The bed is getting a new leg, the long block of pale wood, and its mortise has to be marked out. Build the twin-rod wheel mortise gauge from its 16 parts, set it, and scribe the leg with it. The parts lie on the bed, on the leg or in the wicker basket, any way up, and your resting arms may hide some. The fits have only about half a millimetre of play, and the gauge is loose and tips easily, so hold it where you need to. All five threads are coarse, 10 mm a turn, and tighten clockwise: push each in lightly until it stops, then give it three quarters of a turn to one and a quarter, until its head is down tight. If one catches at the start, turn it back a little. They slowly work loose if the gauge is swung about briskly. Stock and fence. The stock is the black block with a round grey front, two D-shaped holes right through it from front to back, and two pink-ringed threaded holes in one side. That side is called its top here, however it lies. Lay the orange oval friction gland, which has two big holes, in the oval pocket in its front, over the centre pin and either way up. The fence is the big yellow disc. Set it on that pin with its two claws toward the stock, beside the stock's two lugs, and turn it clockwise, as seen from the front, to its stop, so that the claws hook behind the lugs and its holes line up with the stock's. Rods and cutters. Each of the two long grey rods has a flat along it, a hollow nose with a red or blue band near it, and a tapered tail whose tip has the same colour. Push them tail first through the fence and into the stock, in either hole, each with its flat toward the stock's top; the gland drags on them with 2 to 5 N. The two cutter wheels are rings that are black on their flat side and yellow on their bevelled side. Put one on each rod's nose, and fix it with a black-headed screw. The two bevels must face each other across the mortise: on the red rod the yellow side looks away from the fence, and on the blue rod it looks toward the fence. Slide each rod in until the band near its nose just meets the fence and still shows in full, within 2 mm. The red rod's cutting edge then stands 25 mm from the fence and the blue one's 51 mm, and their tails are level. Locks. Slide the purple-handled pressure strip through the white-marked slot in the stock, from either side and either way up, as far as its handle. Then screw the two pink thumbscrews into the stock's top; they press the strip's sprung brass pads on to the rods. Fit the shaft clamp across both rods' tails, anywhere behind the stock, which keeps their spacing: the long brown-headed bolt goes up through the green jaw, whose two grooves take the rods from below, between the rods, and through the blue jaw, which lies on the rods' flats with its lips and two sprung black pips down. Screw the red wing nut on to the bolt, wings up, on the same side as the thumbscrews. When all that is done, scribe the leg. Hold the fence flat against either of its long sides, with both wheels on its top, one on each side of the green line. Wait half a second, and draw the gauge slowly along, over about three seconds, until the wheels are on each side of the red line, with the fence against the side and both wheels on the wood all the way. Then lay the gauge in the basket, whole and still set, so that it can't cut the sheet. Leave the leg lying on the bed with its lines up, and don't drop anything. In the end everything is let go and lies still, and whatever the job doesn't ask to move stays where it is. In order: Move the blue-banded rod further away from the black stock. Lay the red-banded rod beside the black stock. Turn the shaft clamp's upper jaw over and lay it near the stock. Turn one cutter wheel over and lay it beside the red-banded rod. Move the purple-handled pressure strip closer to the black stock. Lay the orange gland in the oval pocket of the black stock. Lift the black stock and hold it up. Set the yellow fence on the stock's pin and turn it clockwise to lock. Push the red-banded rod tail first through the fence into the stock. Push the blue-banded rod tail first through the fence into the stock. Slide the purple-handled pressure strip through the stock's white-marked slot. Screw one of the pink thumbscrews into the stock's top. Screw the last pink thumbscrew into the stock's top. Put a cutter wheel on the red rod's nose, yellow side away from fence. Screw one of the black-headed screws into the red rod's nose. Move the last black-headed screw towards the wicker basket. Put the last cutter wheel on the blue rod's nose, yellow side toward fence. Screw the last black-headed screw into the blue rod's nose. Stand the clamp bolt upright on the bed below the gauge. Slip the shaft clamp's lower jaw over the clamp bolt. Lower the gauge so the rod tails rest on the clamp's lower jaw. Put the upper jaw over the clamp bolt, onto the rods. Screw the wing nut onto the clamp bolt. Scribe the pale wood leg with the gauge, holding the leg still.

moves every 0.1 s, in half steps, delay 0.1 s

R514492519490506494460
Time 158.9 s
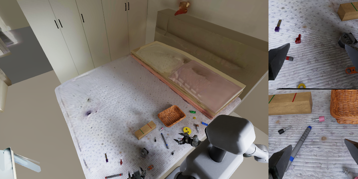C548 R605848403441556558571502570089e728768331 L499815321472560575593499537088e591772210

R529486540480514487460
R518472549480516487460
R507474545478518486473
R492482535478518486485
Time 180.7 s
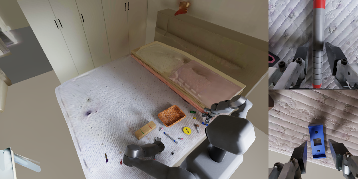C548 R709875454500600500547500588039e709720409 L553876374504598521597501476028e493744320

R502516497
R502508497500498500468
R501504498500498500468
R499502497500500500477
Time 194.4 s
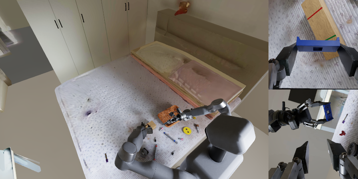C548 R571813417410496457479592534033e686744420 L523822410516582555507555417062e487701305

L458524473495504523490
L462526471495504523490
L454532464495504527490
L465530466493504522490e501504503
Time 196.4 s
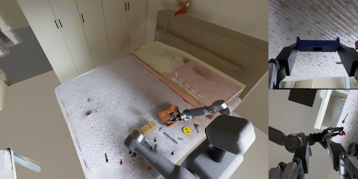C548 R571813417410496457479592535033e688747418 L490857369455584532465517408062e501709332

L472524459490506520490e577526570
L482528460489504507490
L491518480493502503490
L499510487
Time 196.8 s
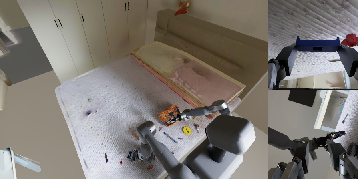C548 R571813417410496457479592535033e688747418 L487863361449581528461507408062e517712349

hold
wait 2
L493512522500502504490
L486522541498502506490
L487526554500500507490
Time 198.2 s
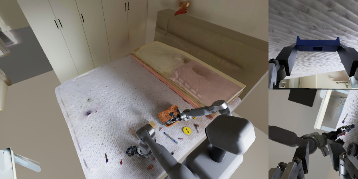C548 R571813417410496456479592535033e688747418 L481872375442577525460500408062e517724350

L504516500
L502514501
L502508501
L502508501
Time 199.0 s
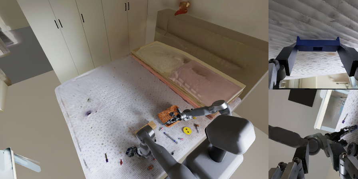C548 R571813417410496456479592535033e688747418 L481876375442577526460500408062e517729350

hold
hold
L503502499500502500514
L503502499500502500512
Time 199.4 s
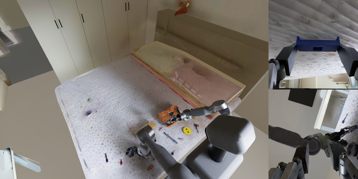C548 R571813417410496456479592535033e688747418 L481876375442577526460500408062e517729350

L503502499500500500509
hold
hold
hold
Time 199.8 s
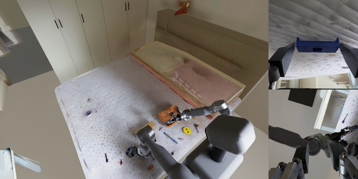C548 R571813417410496456479592535033e688747418 L482877375442577526460500409072e517728350

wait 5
L497480501
L494462501
L490452496
L488454485
L485468457496492495475
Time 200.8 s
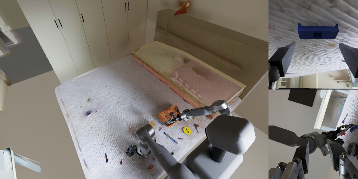C548 R571813417410496456479592535033e688747418 L481870375442577526459500409072e515723349

L481482436494486491475
L481488436494486494483e448480455
L485492434494488494495e445486449
L493496429496484491500
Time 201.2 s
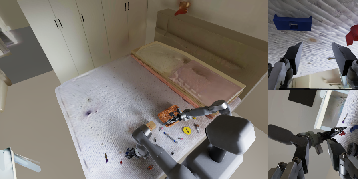C548 R571813417410496456479592535033e688747418 L477866364443580519467498406049e509716343

L493494425496484491500
L497496453497490493500
L499496450497490493500
L500494436498486492500e463486453
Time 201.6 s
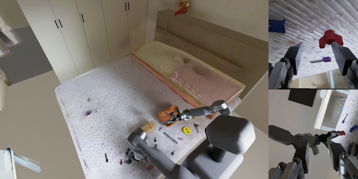C548 R571813417410496456479592535033e688747418 L476865352447584512475498403048e502714336

L501494420498482489500e460484444
L505496451498488492500
L509494456500488493500
L513494438499482490500
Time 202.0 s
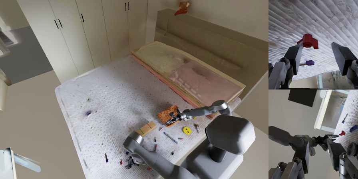C548 R571813417410496456479592535033e688747418 L477864341451587506484498401048e496711328

L516494422498480489500
L509496452499488494500
L517496454500486493500e496486488
L526494443502482489500e494480480
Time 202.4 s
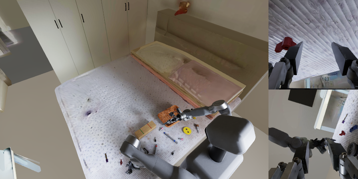C548 R571813417410496456479592535033e688747418 L480863329456590500496498400048e492709320

L527492427500480488500
L518494452500486493500
L526494459503486492500
L538494451505480489500e491486473
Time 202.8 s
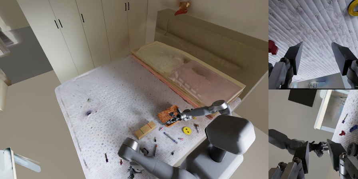C548 R571813417410496456479592535033e688747418 L484862319462592496507499400048e490706315

L543494440501476487500e493484474
L522494465500488493500
L520496475503488495500
L527500472504484493500
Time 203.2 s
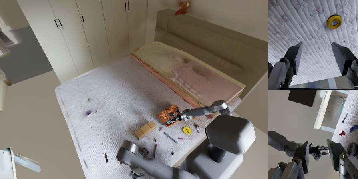C548 R571813417410496456479592535033e688747418 L491861311469595493519500402048e489704310

L531500470504484490500e498494489
L523498479503486492500e504490505
L515498481500490496500
L509506486
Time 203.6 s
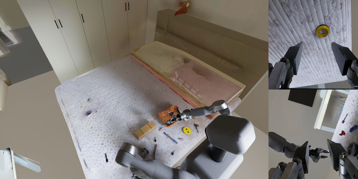C548 R571813417410496456479592535033e688747418 L496861306475596493530500404048e488703308

L504510490
L501512491e507510523
L499512494e508508529
L498510492
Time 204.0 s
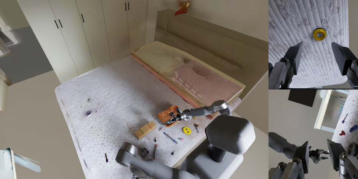C548 R571813417410496456479592535033e688747418 L497863305476597493531501405048e488704309

L499512490
L500508493
L498504496e505502515
Le506500516
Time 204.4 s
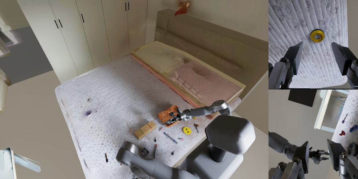C548 R571813417410496456479592535033e688747418 L497865304476597492531500405048e488706311

hold
hold
hold
hold
hold
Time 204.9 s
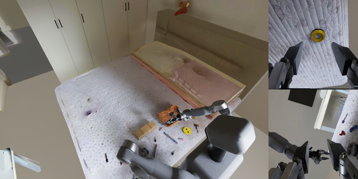C548 R571813417410496456479592535033e688747418 L497865304476597492531500405048e489706313

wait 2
L495518497
L490534494
L493526496
L494522501
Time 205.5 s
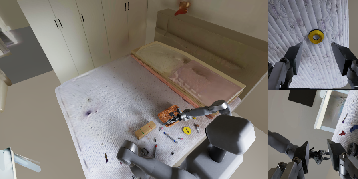C548 R571813417410496456479592535033e688747418 L496869302476597492531500405048e488710313

L494524501e503520514
L494524498e505520515
L492518497
L494514498
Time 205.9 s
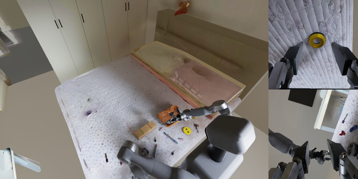C548 R571813417410496456479592535033e688747418 L495873302476597492531500405048e489714315

L496512500
L497512501
L498512503
L500512504
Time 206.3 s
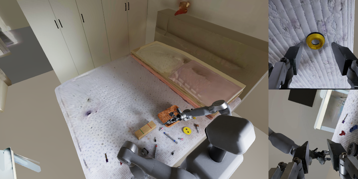C548 R571813417410496456479592535033e688747418 L493876301476597492532500405048e488716315

L500510504
L501506506498500499464
L501506506498500499464
L503506499499500497474
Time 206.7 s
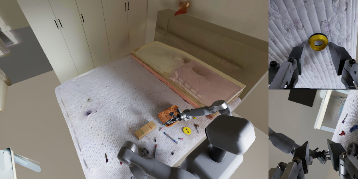C548 R571813417410496456479592535033e688747418 L493877302475597492531500405035e489717316

L507504493499500497482
L506504494499500497482
L506504494499500497482
L506504494
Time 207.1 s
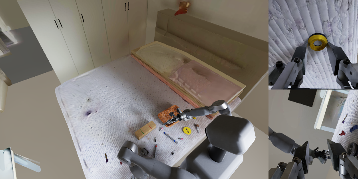C548 R571813417410496456479592535033e688747418 L493877302475597492531500405031e489717316

L506504494
L506504494
L506504494
L506504494
L506504494
L506504494
L506504494
R496504491493502496514 L506484494
R491506480487504494514 L506466494
R489504472484504495510 L508452498
R490506470483504494500 L516450501
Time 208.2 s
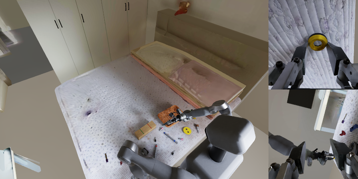C548 R569814415409496459483594530045e689747418 L493873302476597492531500405031e489712315

R492504471483502494500 L540456504502492489490
R493504470484502495500 L561464508504482479490
R495502478490502496500 L550474508505484482490
R497504479490500496500 L551476513505486484490e488474452
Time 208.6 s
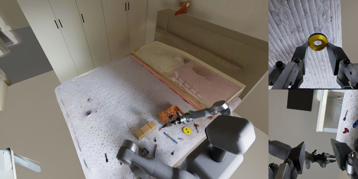C548 R567815411408496462487597521047e690747417 L502865303486599492538498407031e489703310

R496504481489500495500 L561474515505486482490e487478442
R495504478489500495500 L568474524508486479490
R495502473489500495500e510508492 L563474531508486479490
R497504475487502494500e513508491 L565472529507484478490
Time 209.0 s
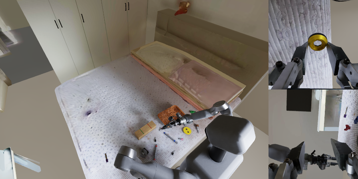C548 R566816407407497462491599514047e690748417 L513860306500600495547496412031e487699300

R498500477488502497500 L560472533508486479490e490492441
R496500476488500497500 L559472535510486480490e488498436
R496502476489500495500 L560472543510486480490
R497504475489500495500 L559472542508486479490
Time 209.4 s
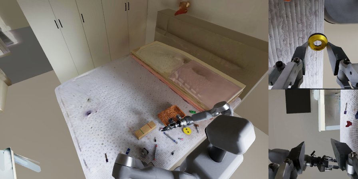C548 R566816403407497464494600506047e692748415 L526855312515599502556493417031e485697290

R498504473487500494500 L555472544511488479490e494504454
R499504471487498494500 L552470545511488479490e494510449
R499502471489498495500 L551470546510486480490
R498504473489500495500 L545470552512486481490
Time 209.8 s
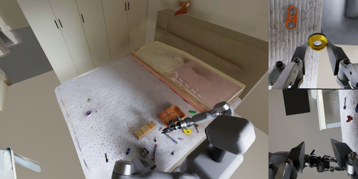C548 R565817399407497464498600497047e692749415 L537849320529595510563489423031e484698282

R499502471487500494500 L546470555513488480490
R501504472489498495500 L541472552513488480490
R502502471489498495500 L535470553515488481490e496522462
R500504469487498494500 L533468556515488481490e494526461
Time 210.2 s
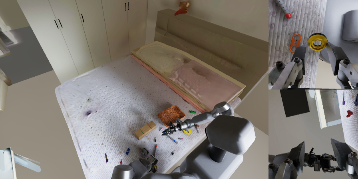C548 R565818394407498464502599490047e693749415 L546843330541589522568486428031e483701277

R501502468489498495500 L531470555513488482490
R500504469489498495500 L523470557516490482490
R501502468487498494500 L521468561519488481490
R502502471489498495500 L514472556515488484490
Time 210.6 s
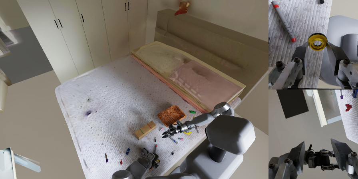C548 R565818389407499463506598482047e693749415 L552837342550579535572484433031e483705271

R500502469489498495500 L511470557515490484490
R500504469487498494500 L505466563520490484490
R499502471489496495500 L502472553519490486490e498530477
R499502471489496495500 L498470551519490486490e498532473
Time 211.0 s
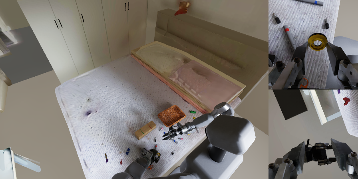C548 R565819384407500462510596474047e693749414 L554831354556567549575484436031e482710269

R498500470487498494500 L494466555521490485490
R498500470489498495500 L491470548517490487490
R495500478494498498500e486500508 L488476537515492491490
R492500486e482500510 L489476533514494492490
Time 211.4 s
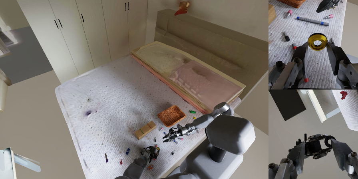C548 R565820379408500461514594468047e693750415 L553824364558554561578484440031e482715266

R492498490 L487482527513494494490
R491496492 L489484524510496495490
R493496493 L491488518508496495490
R494496494 L493488515508498498490e502514489
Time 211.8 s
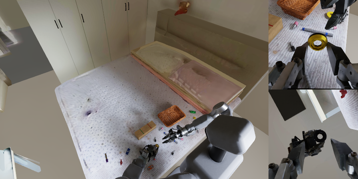C548 R564820378408500461514593467047e691750416 L551821369558546567580486442031e482717266

R493498496 L495492511507498497490e502512489
R490498494 L497494508
R489498491 L501496503
R489498491 L502496501
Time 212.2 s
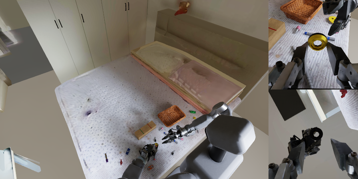C548 R563820377408500461514593467047e690750416 L550820371557543570581486442031e482719265

R488496490 L501496503
R491496492e487498506 L501496503
R496496495e490498505 L502496501
R498498496
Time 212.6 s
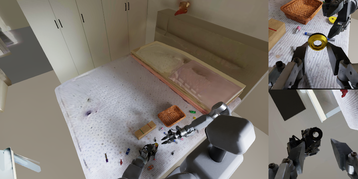C548 R561820376408500461514593467047e689750416 L550820371557543570580486442031e482719265

hold
hold
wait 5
R483498494
R468496487497500501500
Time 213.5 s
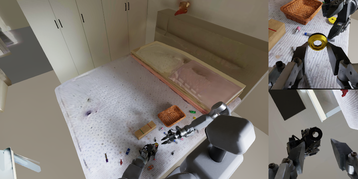C548 R561820376408500461514593467047e688750417 L550819371557543570580486442031e482719264

R475494487
R479498489
R478500491
R476498489497500501500
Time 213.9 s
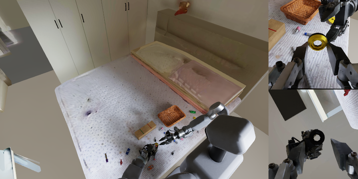C548 R555819373408499461513593466047e685752417 L550819371557543570580486442031e482719264

R482498491
R485502493
R489504495
R487502494e502514494
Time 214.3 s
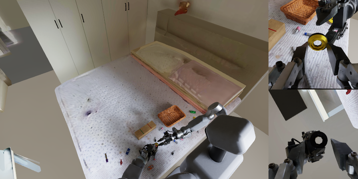C548 R552818372408498461513593465047e682754418 L550819371557543570580486442031e482719264

R487504494e503514492
R489502495
R495502497500500500465
R499502502501500498465
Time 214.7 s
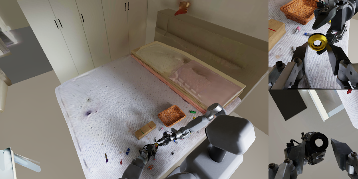C548 R549818370408498461513593465042e682756417 L550819371557543570580486442031e482719264

R502504501501500498474
R501502503500500500481
R501502503500500500481
R501502503500500500481
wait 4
L500502500499500502514
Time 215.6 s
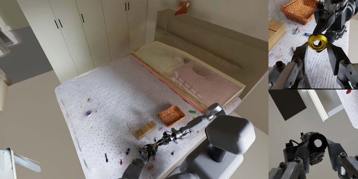C548 R549819370408498461513593465031e681756417 L550819371557543570580486442031e482719264

L500500500499500502512
L500500500500500500509
hold
hold
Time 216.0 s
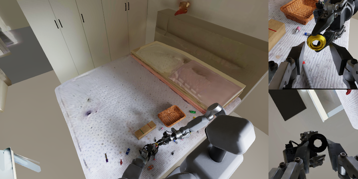C548 R549819371408499461513593465031e681756417 L550819371557543570580487442041e482718264

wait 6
L488490485
L476482471
L462480467
L458484466
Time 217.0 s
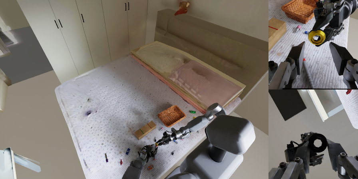C548 R549819371408499461513593465031e681756417 L547817367558543569580486442041e483718258

R492498521509498494490 L443502478493492503494
R485498543519498488490 L433520486487486506494e518510450
R480488554521498490490e516472505 L437520491487486506500e516512456
R483490546521498490490e516478501 L437520495488486504500
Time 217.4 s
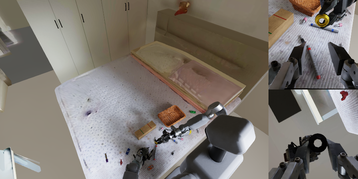C548 R548820375409508460520594473031e682752418 L535819362552549570584484448037e486718247

R487492539520498491490 L437522495488486504500
R488496537520498491490 L429526496488484504500
R491496525513498494490 L452516498493490503500
R495498523514498492490 L453518496492490505500
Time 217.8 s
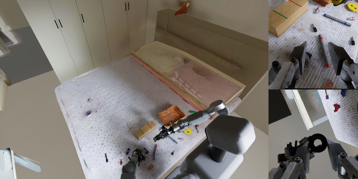C548 R546820383410520460527595486031e684748419 L523824360544557570589482458036e488718244

R497506524519498488490 L440526493488486504500
R495504530521498490490 L429530493485484505500
R495500518513498494490e508496498 L453520496491490504500e503510492
R498502518514498492490e509500496 L454518497492492505500e502510494
